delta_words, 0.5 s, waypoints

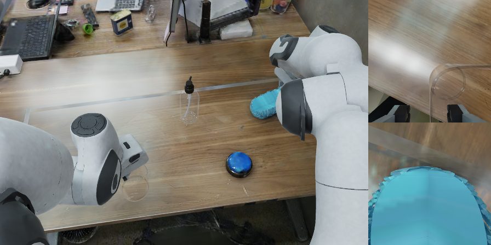R 389 842 718, -17 98 -8, 45 0 -89, 77. L -186 760 338, 0 100 1, 82 -1 58, 37. Camera 880, 0 82 58, 100 0 0

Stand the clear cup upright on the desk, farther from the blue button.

R right 0 cw 1 open 1 L down 5 away 4 cw 1 close 9
